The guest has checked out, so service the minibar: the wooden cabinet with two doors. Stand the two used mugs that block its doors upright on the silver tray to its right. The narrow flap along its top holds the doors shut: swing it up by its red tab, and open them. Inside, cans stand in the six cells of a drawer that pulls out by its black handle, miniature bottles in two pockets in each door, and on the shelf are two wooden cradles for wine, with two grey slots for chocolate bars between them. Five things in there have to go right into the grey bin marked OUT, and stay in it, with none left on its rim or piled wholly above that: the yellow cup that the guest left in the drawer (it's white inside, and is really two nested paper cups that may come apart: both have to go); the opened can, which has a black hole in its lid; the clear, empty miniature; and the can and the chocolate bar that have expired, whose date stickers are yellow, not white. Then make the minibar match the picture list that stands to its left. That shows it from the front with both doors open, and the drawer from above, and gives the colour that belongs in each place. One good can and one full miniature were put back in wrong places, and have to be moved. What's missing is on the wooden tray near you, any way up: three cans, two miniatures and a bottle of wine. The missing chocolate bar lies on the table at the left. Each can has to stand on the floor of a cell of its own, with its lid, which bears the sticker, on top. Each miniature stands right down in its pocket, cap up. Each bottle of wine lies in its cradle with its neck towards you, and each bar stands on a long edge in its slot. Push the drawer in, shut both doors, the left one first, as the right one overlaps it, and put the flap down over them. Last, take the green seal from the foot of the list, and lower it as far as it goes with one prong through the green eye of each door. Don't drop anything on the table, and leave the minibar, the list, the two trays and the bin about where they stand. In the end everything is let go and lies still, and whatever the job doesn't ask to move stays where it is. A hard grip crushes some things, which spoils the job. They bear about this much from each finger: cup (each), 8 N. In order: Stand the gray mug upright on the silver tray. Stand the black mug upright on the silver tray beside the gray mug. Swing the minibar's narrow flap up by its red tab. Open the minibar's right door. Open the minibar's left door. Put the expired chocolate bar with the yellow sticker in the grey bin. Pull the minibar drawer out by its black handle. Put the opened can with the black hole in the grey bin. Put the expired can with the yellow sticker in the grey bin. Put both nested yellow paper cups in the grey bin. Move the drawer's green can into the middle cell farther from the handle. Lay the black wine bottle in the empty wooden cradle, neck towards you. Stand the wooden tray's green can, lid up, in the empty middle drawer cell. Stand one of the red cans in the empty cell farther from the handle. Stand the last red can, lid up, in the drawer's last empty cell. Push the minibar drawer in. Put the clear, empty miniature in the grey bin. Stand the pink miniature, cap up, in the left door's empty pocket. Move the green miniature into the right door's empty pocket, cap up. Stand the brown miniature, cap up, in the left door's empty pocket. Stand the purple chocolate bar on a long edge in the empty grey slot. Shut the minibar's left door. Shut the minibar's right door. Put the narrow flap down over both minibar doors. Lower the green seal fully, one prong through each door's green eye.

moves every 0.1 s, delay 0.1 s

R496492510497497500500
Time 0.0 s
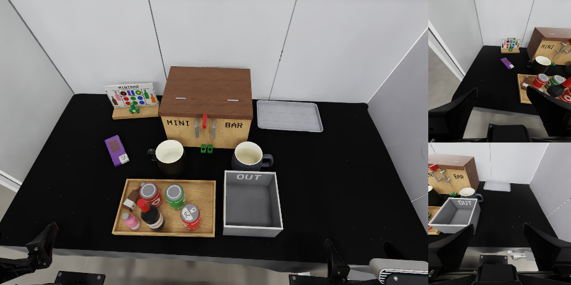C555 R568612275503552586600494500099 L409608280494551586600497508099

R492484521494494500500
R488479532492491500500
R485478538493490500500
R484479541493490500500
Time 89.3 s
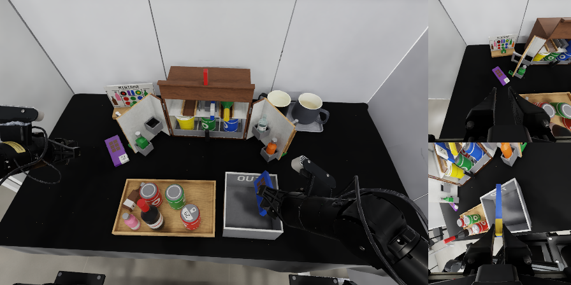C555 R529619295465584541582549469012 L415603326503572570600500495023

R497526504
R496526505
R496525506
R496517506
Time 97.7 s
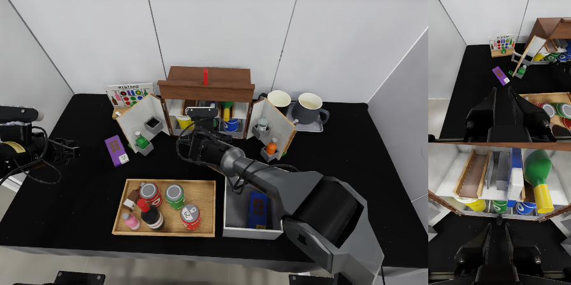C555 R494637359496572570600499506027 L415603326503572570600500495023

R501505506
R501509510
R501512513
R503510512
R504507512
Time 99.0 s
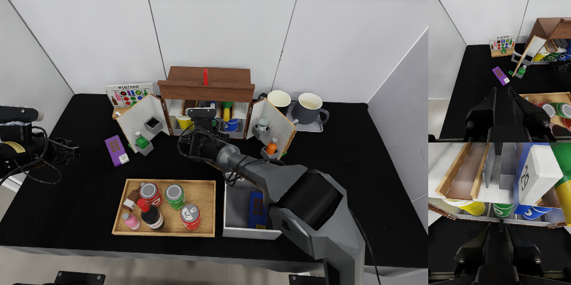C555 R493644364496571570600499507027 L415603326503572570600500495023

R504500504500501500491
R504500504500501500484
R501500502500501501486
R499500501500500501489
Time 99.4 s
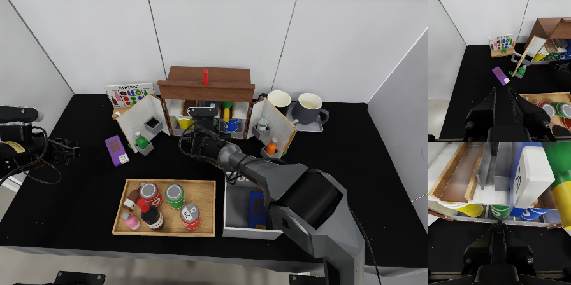C555 R494644365497571570600499505014 L415603326503572570600500495023

R499500501500500500494
R499500501500500500494
R499500501500500500494
hold
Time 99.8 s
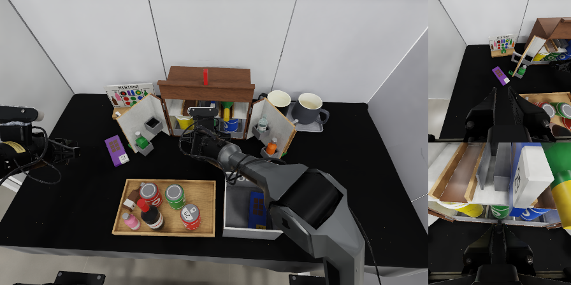C555 R494644365497571570600500505014 L415603326503572570600500495023

hold
hold
R498500488499499500490
R498501476497499500490
R498502464495499500490
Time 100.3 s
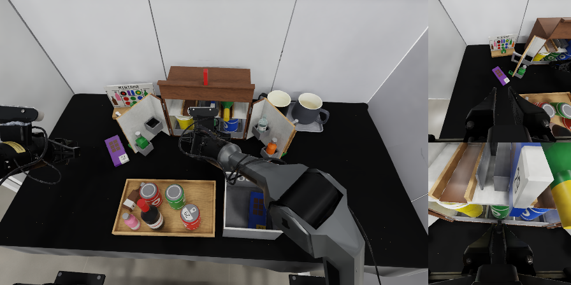C555 R494644365497571570600500505014 L415603326503572570600500495023

R499502453493499499490
R499503448492500499490
R499502446492500499490
R499502447492500499490
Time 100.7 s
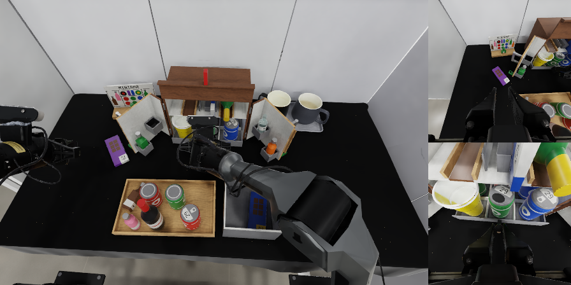C555 R493644354496575566600500506014 L415603326503572570600500495023

R499502451492500499490
R499502459494500499490
R500502464495500499490
R500502468495500499490
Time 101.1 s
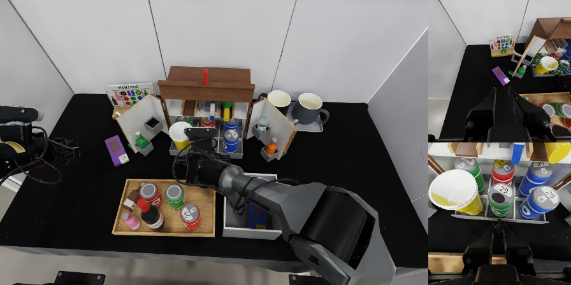C555 R493644343497578562600500505014 L415603326503572570600500495023

R500501471495499499490
R500501473496499499490
R500501476496499499490
R500502478497499499490
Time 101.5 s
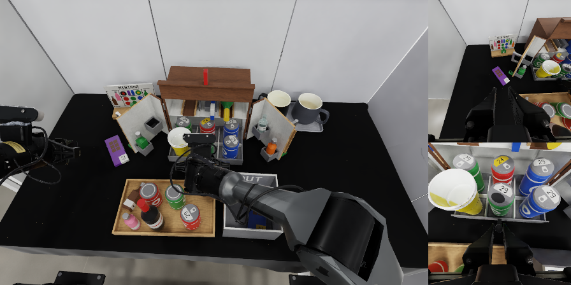C555 R492644337497580560600500504014 L415603326503572570600500495023

R500501478497499499490
R500501478497499499490
R500501478496499499490
R500501481497499499490
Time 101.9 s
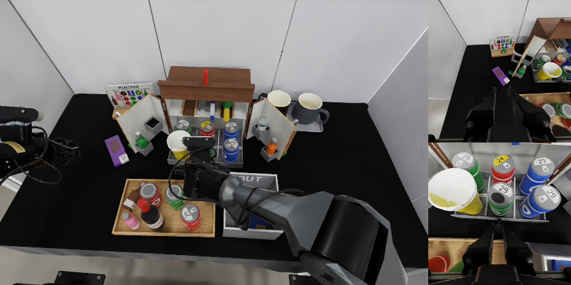C555 R492644334497581559600500504014 L415603326503572570600500495023

R501501484
R501501486498498499507
R501501487
R501501488
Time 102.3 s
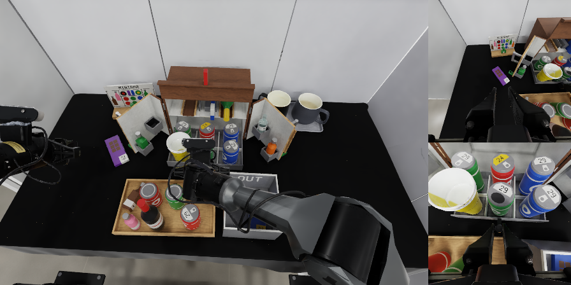C555 R492644333497581558600500504014 L415603326503572570600500495023

R501501488
R501501491
R501501495499500499514
R501501496499500499513
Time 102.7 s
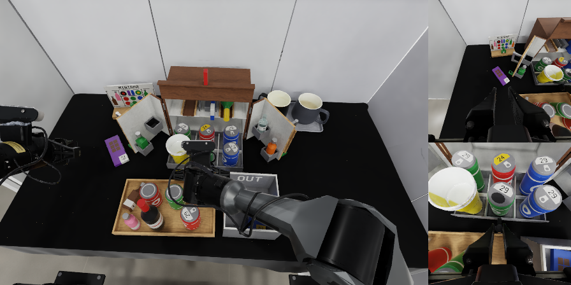C555 R492644331497582557600500505017 L415603326503572570600500495023

R502501498500501500508
R504501503
R504500504
R503500505
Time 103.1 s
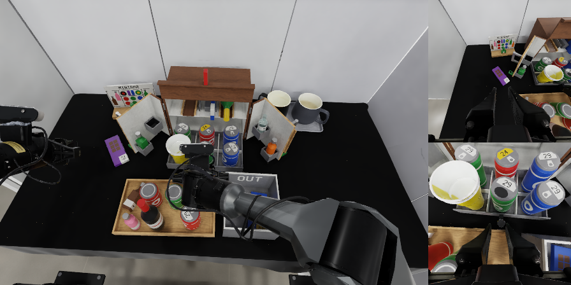C555 R491644328496583556600500507026 L415603326503572570600500495023

R502500504
R501500503
R501500503
R501500502
